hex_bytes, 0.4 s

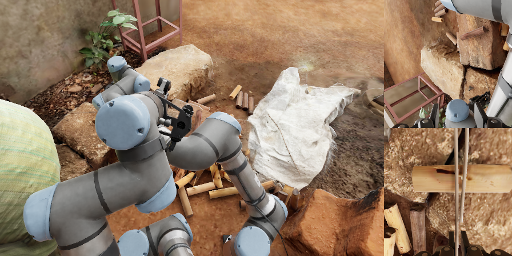R -267 899 716, 6 100 -1, 10 0 100, 11. L -71 473 417, 7 68 73, -39 70 -60, 46. Camera 1100, 2 82 57, 100 -3 0

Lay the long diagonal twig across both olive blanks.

7F97F875E800800800D1C800800800800800800773
